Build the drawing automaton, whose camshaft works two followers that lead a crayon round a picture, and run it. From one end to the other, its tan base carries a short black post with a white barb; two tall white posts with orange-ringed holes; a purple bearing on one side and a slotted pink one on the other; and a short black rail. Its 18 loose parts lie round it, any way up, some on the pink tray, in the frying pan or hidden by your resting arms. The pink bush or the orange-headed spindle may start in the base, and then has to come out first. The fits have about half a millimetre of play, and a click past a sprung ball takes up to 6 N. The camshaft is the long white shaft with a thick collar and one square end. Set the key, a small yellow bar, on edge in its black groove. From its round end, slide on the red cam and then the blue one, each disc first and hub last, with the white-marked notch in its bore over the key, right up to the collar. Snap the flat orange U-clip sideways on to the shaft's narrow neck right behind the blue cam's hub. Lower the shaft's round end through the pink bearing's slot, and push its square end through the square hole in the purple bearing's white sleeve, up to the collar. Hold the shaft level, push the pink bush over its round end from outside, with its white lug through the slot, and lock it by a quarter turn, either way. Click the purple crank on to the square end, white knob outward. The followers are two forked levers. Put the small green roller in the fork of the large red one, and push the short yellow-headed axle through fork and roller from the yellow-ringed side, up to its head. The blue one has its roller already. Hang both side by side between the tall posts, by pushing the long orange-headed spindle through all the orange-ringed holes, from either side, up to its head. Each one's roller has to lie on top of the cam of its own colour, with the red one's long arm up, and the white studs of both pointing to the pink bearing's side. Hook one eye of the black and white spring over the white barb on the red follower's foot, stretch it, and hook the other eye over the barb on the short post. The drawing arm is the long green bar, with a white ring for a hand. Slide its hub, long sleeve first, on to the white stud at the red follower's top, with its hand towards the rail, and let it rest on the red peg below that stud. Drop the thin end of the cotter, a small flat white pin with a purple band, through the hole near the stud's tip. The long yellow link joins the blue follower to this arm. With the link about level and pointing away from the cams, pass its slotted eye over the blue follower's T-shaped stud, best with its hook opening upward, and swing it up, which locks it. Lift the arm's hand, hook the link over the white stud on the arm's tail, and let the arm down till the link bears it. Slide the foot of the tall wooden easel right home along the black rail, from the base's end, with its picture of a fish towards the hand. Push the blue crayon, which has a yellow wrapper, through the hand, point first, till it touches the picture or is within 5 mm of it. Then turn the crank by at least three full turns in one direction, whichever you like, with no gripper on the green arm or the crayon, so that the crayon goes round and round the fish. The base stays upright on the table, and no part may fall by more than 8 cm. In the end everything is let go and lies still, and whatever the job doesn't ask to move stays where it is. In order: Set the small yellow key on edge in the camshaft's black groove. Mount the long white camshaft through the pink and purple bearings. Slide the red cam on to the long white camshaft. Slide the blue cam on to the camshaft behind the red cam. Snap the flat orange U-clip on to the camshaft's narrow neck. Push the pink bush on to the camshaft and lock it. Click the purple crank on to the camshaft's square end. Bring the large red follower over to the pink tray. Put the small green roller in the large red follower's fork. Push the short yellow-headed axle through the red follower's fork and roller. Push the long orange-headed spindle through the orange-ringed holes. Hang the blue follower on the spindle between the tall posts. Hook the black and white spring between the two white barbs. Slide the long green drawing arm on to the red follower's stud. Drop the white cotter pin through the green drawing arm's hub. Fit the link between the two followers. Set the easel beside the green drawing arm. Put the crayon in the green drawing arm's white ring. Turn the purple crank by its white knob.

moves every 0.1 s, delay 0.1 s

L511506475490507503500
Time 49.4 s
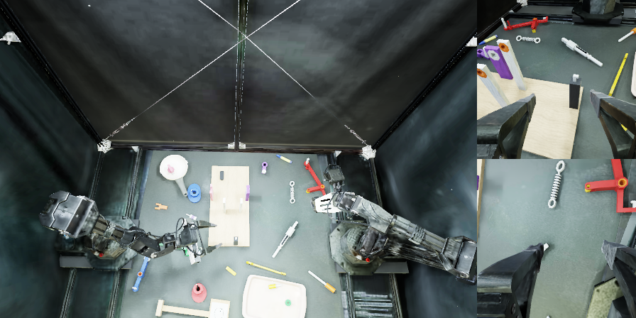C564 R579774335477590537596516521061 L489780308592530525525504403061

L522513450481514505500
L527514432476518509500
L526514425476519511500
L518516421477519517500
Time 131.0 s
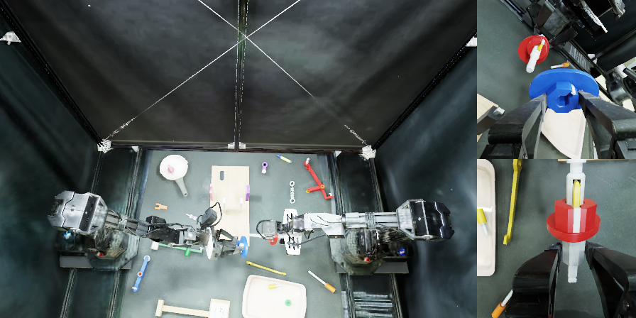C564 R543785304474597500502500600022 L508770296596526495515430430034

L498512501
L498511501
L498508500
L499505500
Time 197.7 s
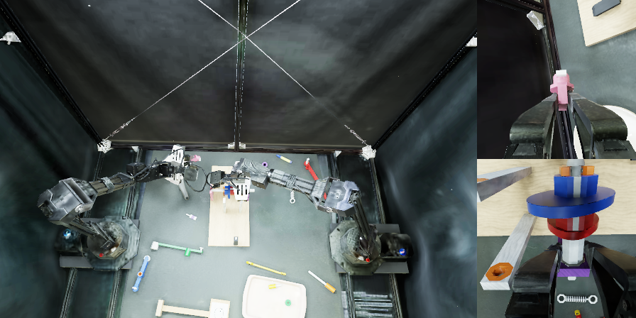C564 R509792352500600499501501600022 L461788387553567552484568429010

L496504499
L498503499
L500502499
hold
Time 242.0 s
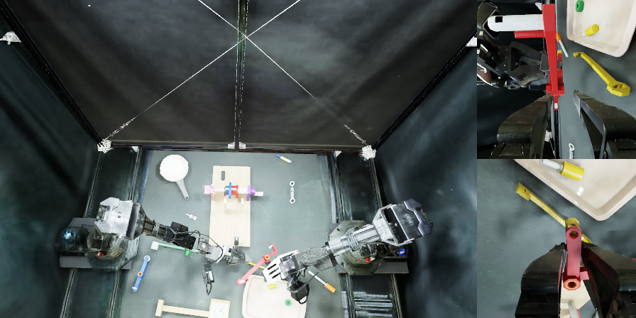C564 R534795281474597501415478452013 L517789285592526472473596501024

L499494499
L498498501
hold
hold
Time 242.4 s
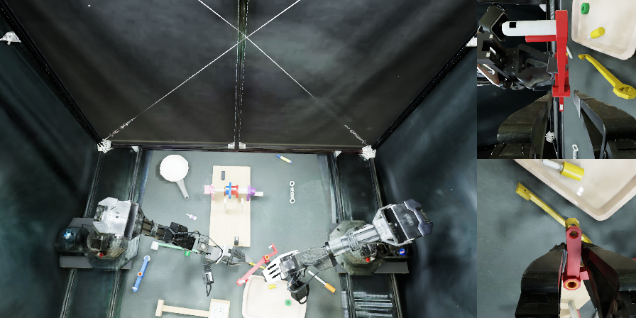C564 R534795281474597501415478452013 L517787284593525471474597501024

hold
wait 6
L511501498
L522504496
L526506494
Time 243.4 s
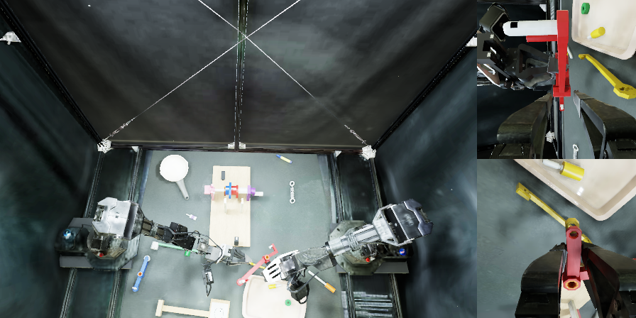C564 R534795281474597501415478452013 L518787284593524471475597501024

L524510493
L517509493
L513507494
L508505496
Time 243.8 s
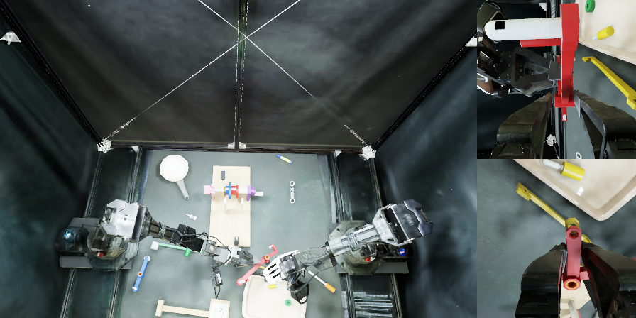C564 R534795281474597501415478452013 L524788283593524472475597501024

L505505497
L503504498
L503505498
L502506497
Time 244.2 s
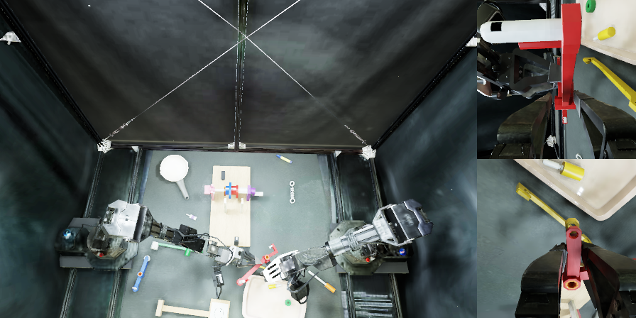C564 R534795281474597501415478452013 L525789282593525472475597501024

L502503498
L501502499
L501500499
hold
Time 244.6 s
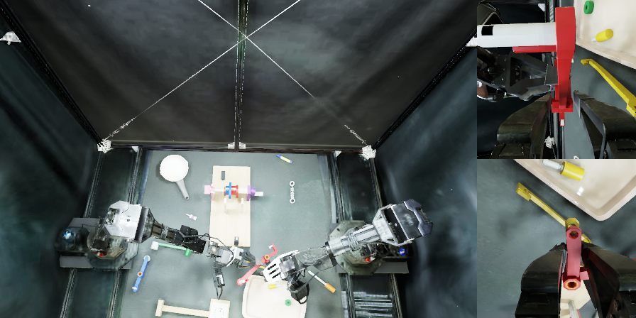C564 R534795281474597501415478452013 L526790282593525471474597501024

hold
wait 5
L500500500500500500476
L500500499500500500476
L500500500500500500489
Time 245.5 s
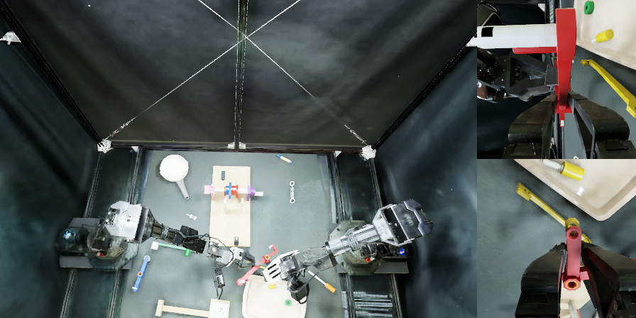C564 R534795281474597501415478452013 L526790282593525471474597501010

L500499499500500500493
L500499500500500500493
L500499499500500500493
hold
R500500500500500500516 L500499500
R500500501500500500516 L500500501
R502491500500500500513
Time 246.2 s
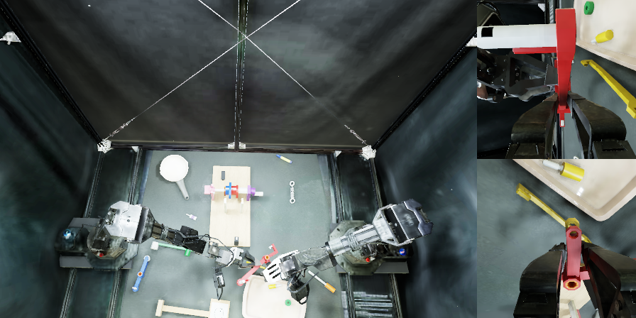C564 R534795281475597501415478452020 L526790282593525472474597500008

R505484501
R506476497499502500500
R508474493498503500500
R512482479497511497509
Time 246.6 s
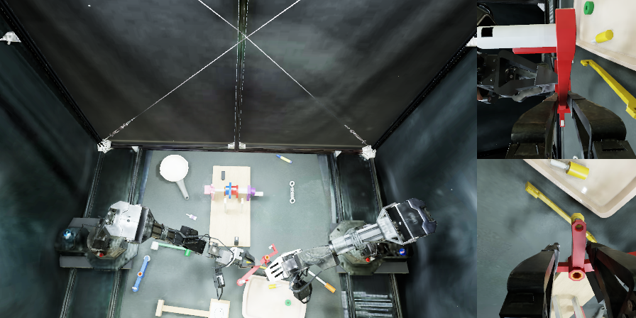C564 R536792281477597502414480453027 L526790282593525472474597500008

R515492469497518495509
R521507454496526490509 L488496501484497503493
R524519445496532487505 L476493501468493507493
R527527439495535485500 L468489503457490509493
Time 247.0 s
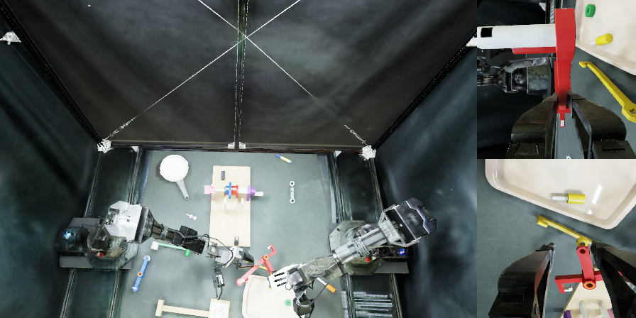C564 R543791270486599503403487480038 L524790282593525471471595488008

R528529436495536485500 L464486503454489509493
R517517458496523491500 L463488503454490509493
R507506478498509496500 L461489503454490508493
R499498492 L461490504454490508493
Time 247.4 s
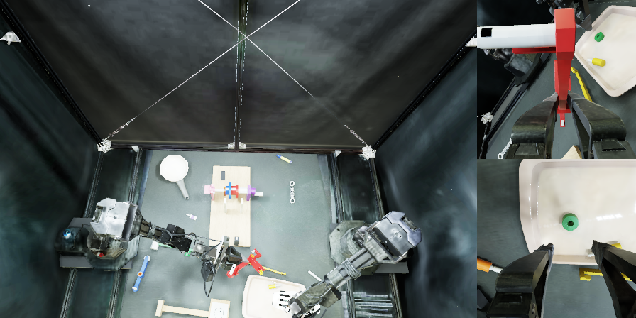C564 R552800253502600501401502515039 L512786283594520472466568435008

R497497496 L460492505454491508493
R496497497 L463493504454492508493
R496497496 L466495505453492508493
R498498498 L471497505454492508493
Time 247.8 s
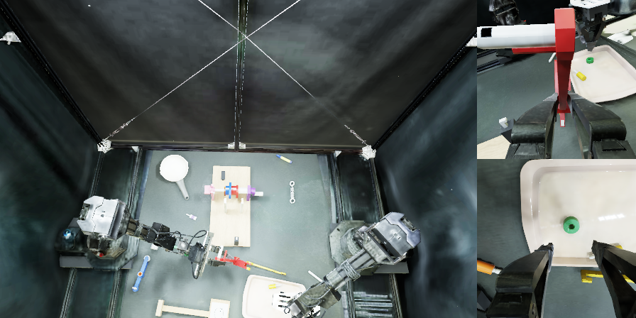C564 R551800252502600501401502516039 L500783285596514474472514405008

R498498499 L475499504454492507493
L480502504454492507493
L484504502454493507493
L487507503454494507493
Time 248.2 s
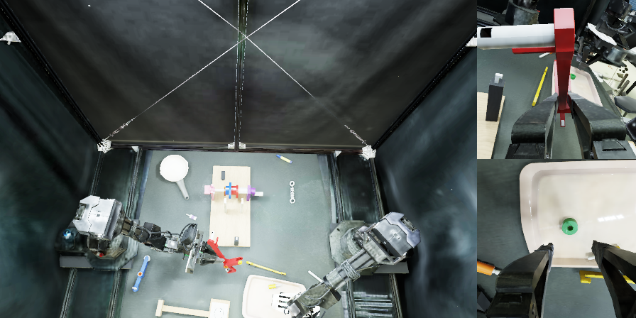C564 R551800252502600500401502517039 L493781287597507479484454412008

L489508503454494507493
L489508503454495506493
L489508503455495506493
L489507504455495505493
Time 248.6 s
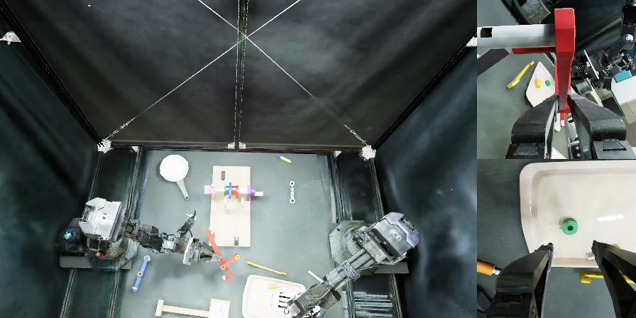C564 R551800252502600500401502517039 L490781288599501484494411455008

L489507505455496504493
L491506503472498503493
L493507502490499502493
L495508501
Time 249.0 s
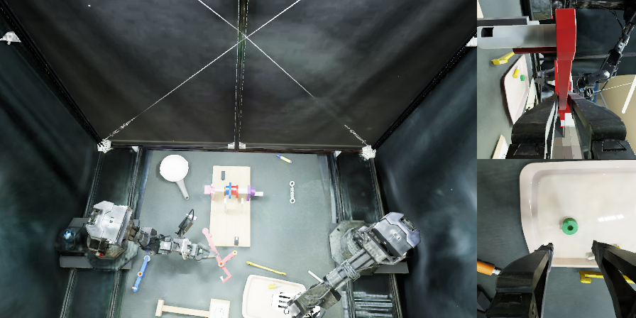C564 R551800252502600500401502517039 L488781289599497489497400500008

L495508500501500503493
L496509499501501503493
L496508499501500503493
L497506500
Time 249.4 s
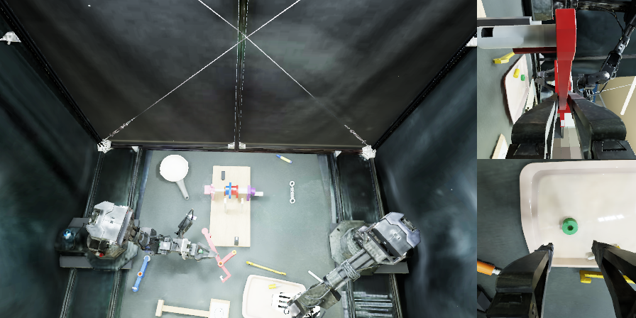C564 R551800252502600500401502517039 L488782289599498489498400501008

L498503500
L499503500
hold
hold
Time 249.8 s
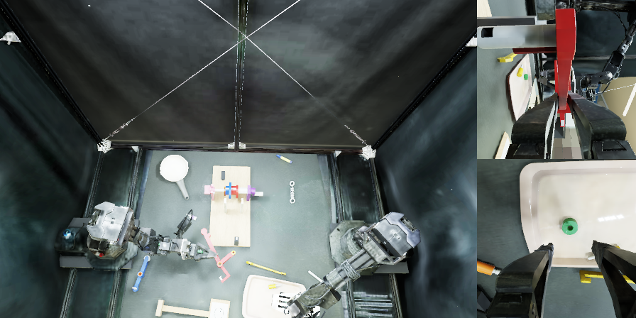C564 R551800252502600500401502517039 L487783289599499489499400501008

hold
hold
hold
R500514501499500499500
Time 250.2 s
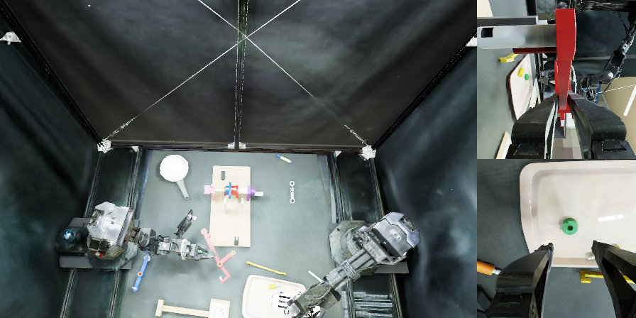C564 R551800252502600500401502517039 L487783289599500489500400501008

R498527500498500498500
R501533501
R505534503
R506525503
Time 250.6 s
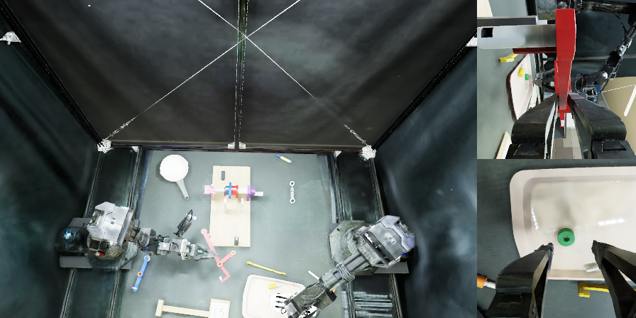C564 R549806251502600498401502517039 L487783289599500489500400500008

R507520503
R507513503
R506509504
R506507504
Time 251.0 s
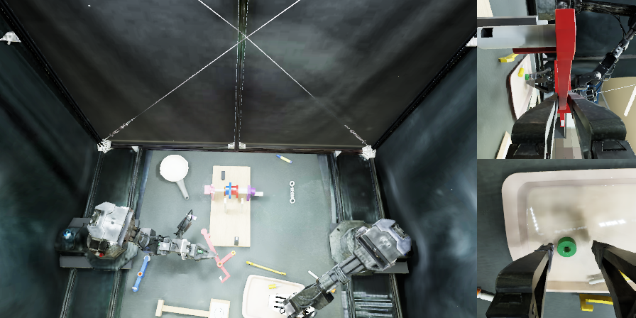C564 R549810251502600497402502517039 L487783289599500490500400500008

R506506504
R507507503
R507507504
R505505503
R503502501
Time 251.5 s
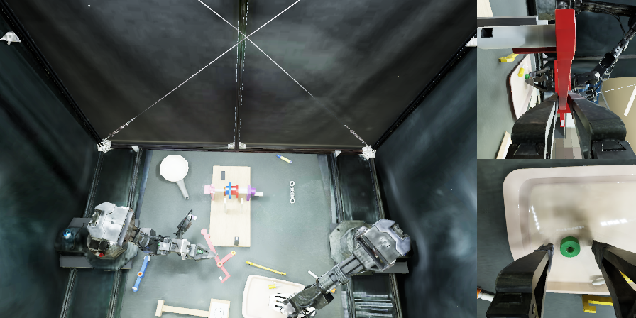C564 R551811251503600498402503517039 L487783289599500490500400500008

R502502500
hold
hold
hold
R500500500500500500460
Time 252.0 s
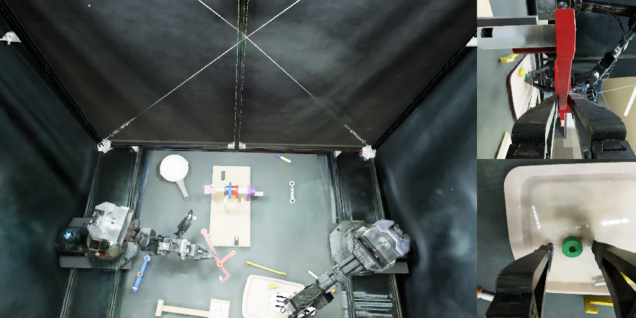C564 R551812252504600498402504517039 L487783289599500490500400500008

R499499500500500500460
R500488500500500500474
R500475500500500500480
R498466499499500501480
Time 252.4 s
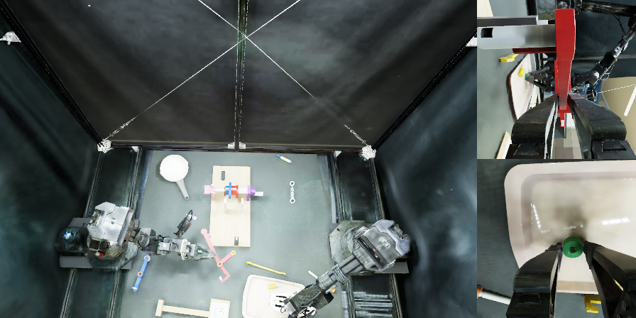C564 R552811252505600499402505517021 L487783289599500489500400500008

R495460496498500502480
R494470495498500503490
R494481496498500503490
R494488496
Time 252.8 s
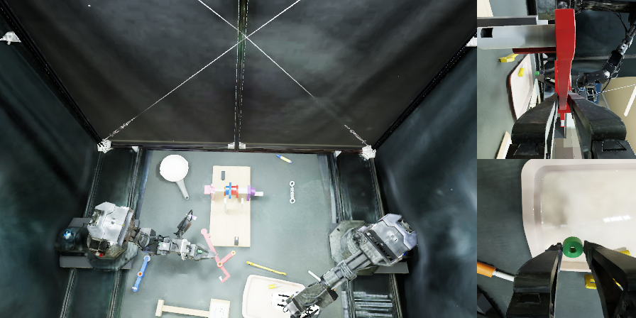C564 R552803253506600500402506517021 L487783289599500489500400500008

R493490496
R494491496
R494491496
R495493497
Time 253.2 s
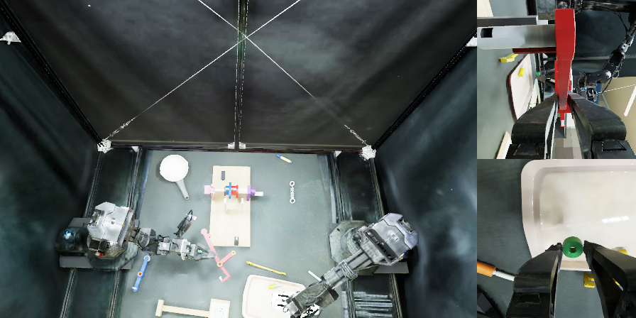C564 R552802252505600499401505517021 L487783289599500489500400500008

R497495498
R498498499
hold
hold
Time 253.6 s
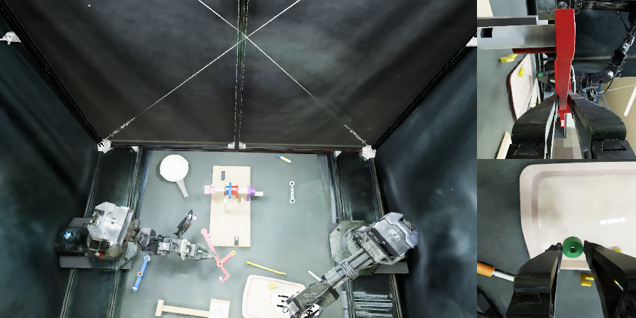C564 R551800251503600498401503516021 L487783289599500489500400500008

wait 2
R482491521500509500490
R464483541500518500490
R451478558501526500490
R449478562501527500490
R451479559501526500490
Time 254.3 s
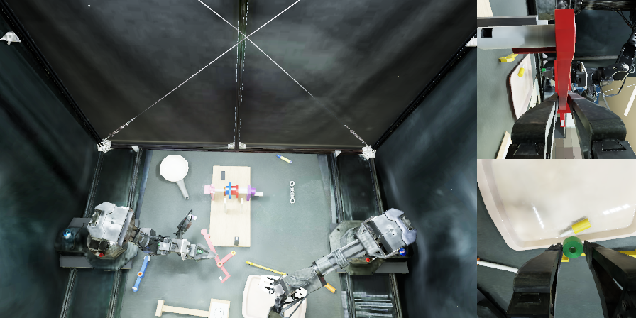C564 R538794265502600498407502537021 L487783289599500489500400500008

R453481559501526499490
R452482557501525499490
R452482557501525499490
R455488543501521499490
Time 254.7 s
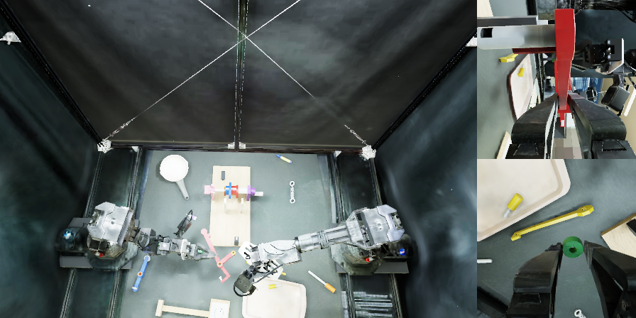C564 R521786285500600498423501564021 L487783289599500489500400500008

R459493531500517499490
R469500512500510499490
R477504500500505499490
R488505496
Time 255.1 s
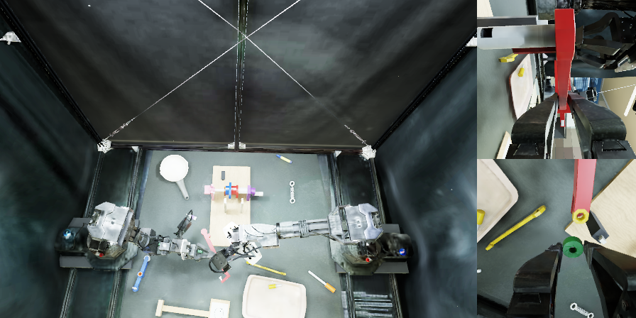C564 R508783296500600499436501577021 L487783289599500489500400500008

R495503496
R499503496
R500503497
R499502497
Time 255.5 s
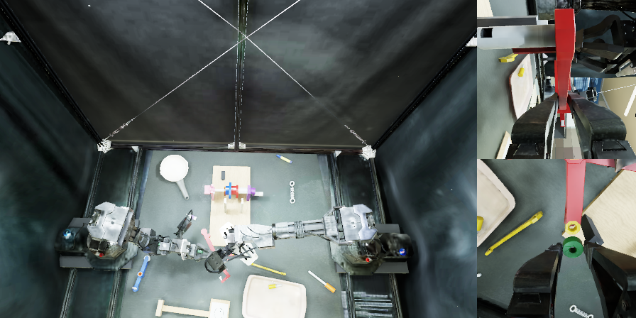C564 R506783295500600499437501578021 L487783289599500489500400500008

R499503498
R500502498
R500501498
hold
hold
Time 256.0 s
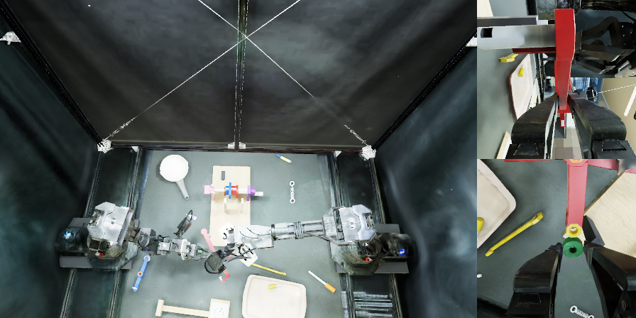C564 R506784295501600499437501578021 L487783289599500489500400500008

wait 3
R497500498499500501490
R495499497497501502490
R496499497
R497499499
R498499502
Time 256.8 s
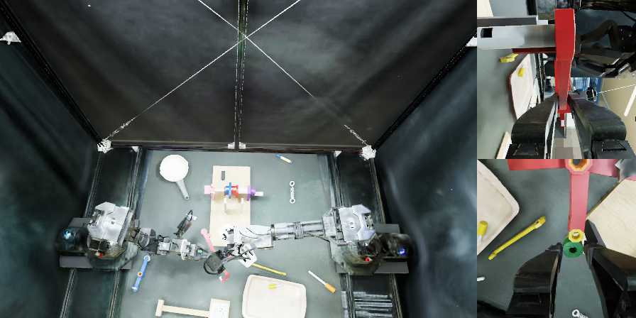C564 R505784293500600496437503578021 L487783289599500489500400500008

R499500502
R499500502
R499499502
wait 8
R499500498
R497499497
R496500496501500499490
R496500495
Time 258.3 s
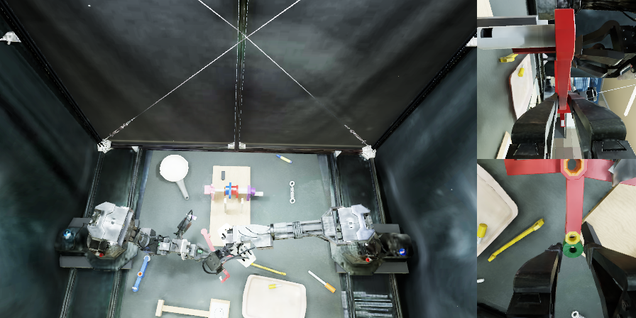C564 R504784294499600496438502578021 L487783289599500489500400500008

R498500496
R499499496
R500499496
R500499497
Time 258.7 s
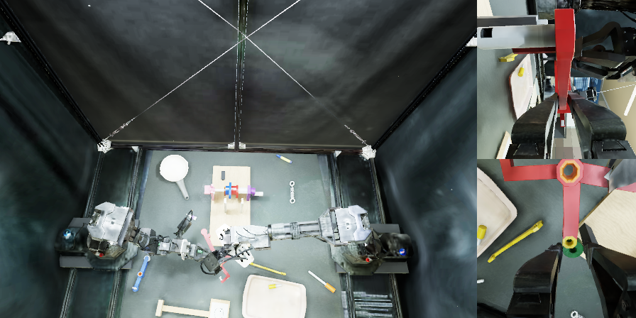C564 R503784293500600497438503578021 L487783289599500489500400500008

R501499497
R501499497
R501499497
R500499498
hold
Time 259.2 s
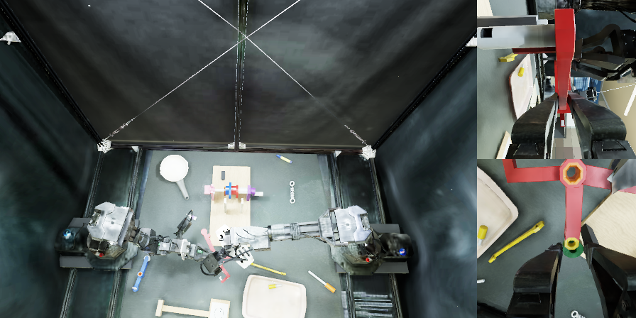C564 R503784293500600497438502578021 L487783289599500489500400500008

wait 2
R498500498
R496500496
R494500495
R493500493
R495500495
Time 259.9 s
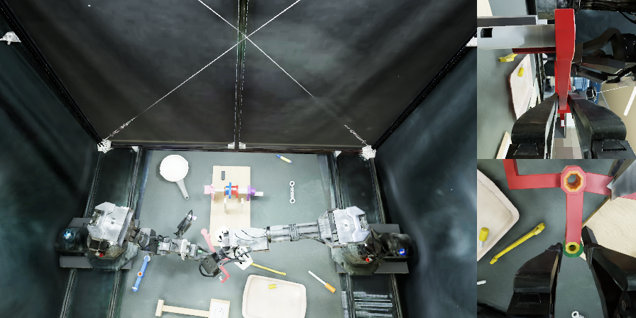C564 R501784292500600497438502578021 L487783289599499489500400500008

R498500498
hold
hold
hold
R500501499
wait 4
R500500500500500500516
R500500501500500500516
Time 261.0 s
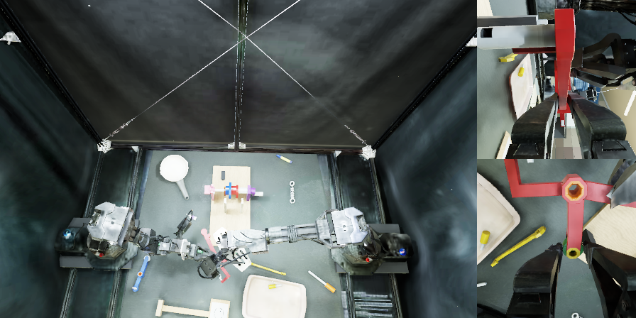C564 R501784291500600497438502578021 L487783289599500489500400500008

R501492500500500500513
R501483500
R506480495500503499500
R512480489500507498500
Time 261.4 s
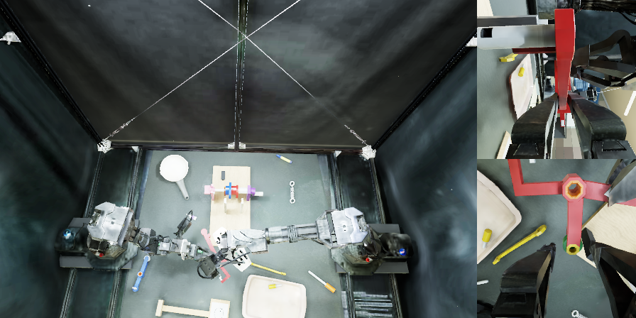C564 R501782290501600497438503579035 L487783289599500489500400500008

R520484479501511498486
R525488474501513498486
R537501463501517496491
R545515458501520494500
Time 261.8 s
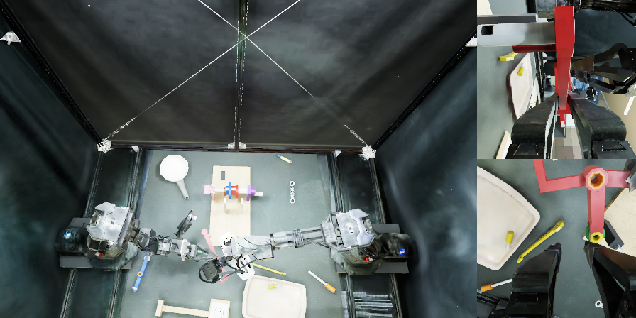C564 R507778283504600498452504588022 L487783289599500489500400500008

R551529462502521494500
R554538468503521495500
R553546476504520495500
R552550479504519496500
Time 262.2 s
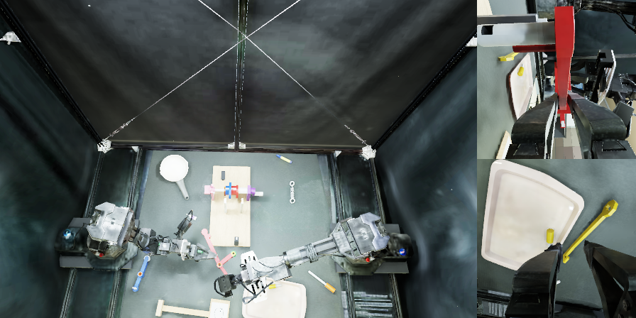C564 R523789269510599499478503597022 L487783289599500489500400500008

R535534490503511497500
R518515497502504499500
R507503504
R504500505
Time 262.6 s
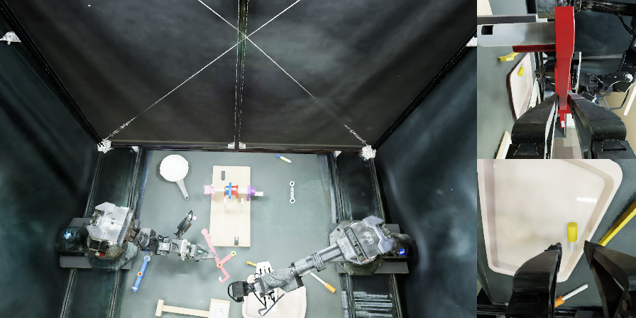C564 R533800263513599500490501599022 L487783289599500489500400500008

R504500505
R503500505
R502499504
R501499503
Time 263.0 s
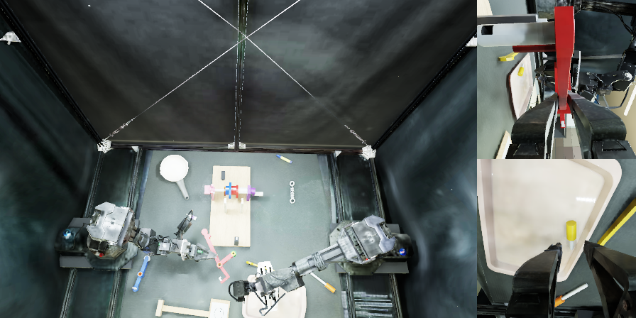C564 R534800264513599501490501599022 L487783289599500489500400500008

R501500502
hold
hold
hold
